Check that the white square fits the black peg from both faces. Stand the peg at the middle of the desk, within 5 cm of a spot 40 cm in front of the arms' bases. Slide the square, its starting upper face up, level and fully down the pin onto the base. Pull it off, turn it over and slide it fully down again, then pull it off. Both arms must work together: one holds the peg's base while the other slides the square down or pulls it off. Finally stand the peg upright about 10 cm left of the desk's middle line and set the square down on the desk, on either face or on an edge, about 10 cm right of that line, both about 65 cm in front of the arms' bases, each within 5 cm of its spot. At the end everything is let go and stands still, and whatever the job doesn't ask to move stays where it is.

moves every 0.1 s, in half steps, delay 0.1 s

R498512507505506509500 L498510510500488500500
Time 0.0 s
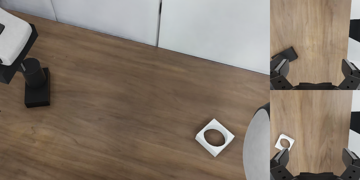C559 R563629291503600504470504405085e525567174 L442630329499600503468503405085e407567213

R499522514510510518500 L496518520500476500500
R502544524517514525500 L492534536500468500500
R501556531516516528500 L491544545499464498500
R497562537518516530500 L489548549499464498500
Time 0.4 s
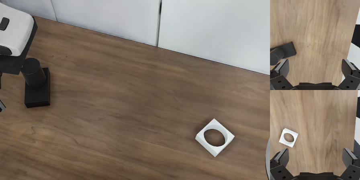C559 R562635294490599512460507408085e526567175 L440635334499600503487502401085e410565216

R497560539516516528500 L492546549500464500500
R499556538518516527500 L494542548500464500500
R498558534516516528500 L492542546500464500500
R499556535518516530500 L489544549502464499500
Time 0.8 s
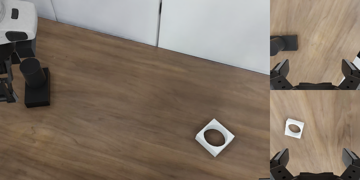C559 R562646301474593524449508414085e530565178 L438643342499600502511502401085e414562225

R497556537519516528500 L489544549502464499500
R499556538519516528500 L491544548499464498500
R497558537518516527500 L491544548499464498500
R501556538516516528500 L492544549500464500500
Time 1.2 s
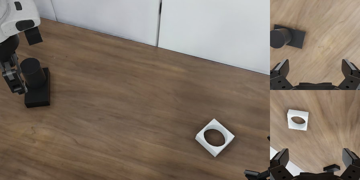C559 R561659308457580542435506424085e539562185 L435654353499600502542502409085e418559238

R500556540518518530500 L492544549500464500500
R500558537515514521500 L489542549500464500500
R503558537512508514500 L488544550500464500500
R500556540505504506500 L488544547500464500500
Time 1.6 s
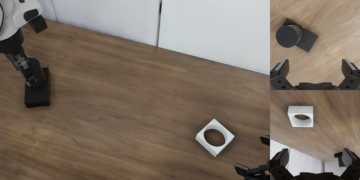C559 R561671315449566555427501432085e547560199 L433663363500600501565501424085e420558252

R504556541 L491542548500464500500
R502554536 L493534541500464500500
R501548531 L493530535498464501500
R502542527 L494524526498464501500
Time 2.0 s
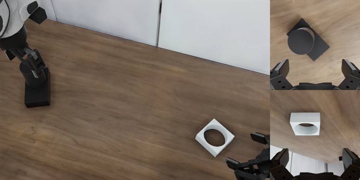C559 R560683322449565557426500433085e548559218 L431672372500600501584501445085e420559264

R502538524 L494522526500464500500
R503530521 L496518522500464500500
R503526519 L496516517500464500500
R502520514 L499512514500464500500
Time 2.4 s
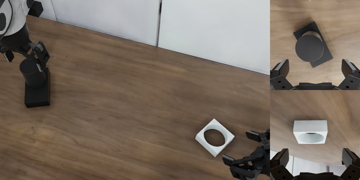C559 R561690326449565557426500433085e546561230 L429676376500600500596500470085e420560270

R499518511 L498512513500464500500
R501516510 L498510513500464500500
R501514510 L498510513500462500500
R501512510 L498508510500466500500
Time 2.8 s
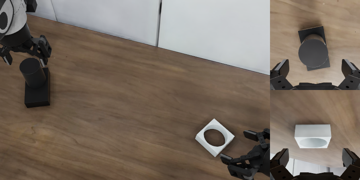C559 R561694328449565557426501433085e546562235 L429678379500600500600500494085e420561273

R501510510 L499508508500472500500
R501512507 L501508510500486500500
R501512507 L501510510
R501510507 L499506508
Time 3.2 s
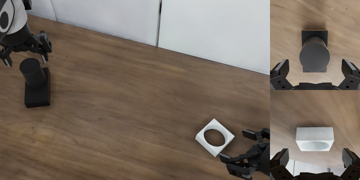C559 R561696330449565557426501433085e545563239 L429679380500600500599500514085e420562275

R501510507 L498504504
R501506504
R501504502
hold
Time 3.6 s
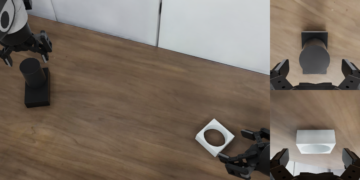C559 R560698330449565557426501433085e545564242 L428680381500600500599500514085e420562276

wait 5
R495510507 L500510500
R489518512 L500522500
R488522513 L498528501
R489518512 L498526501
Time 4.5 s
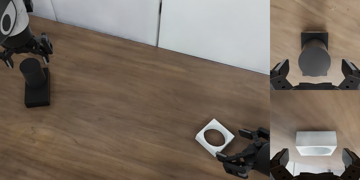C559 R559700332449564557426501433085e544565244 L428683381500600500599500514085e420563278

R492512509 L498518501
R492512509 L499516498
R492512507 L499514498
R494510508 L500512500
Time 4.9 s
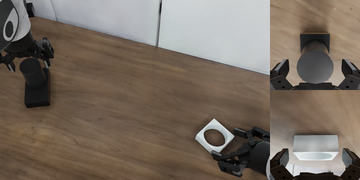C559 R557703334449564557426501433085e543567248 L428687381500600500599500514085e420564280

R494508505 L500510500
R495508507 L500510500
R495508504 L500510500
R497508505 L500510500
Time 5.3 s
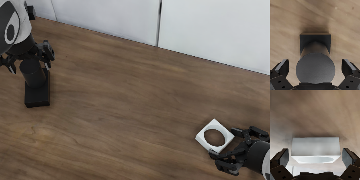C559 R556704335449564557426501433085e542568250 L428690381500600500599500514085e420564282

R494508505 L500510500
R494508505 L499508498
R497506503500500500460 L500504500500500500460
R501502502500500500460 L500502500500500500460
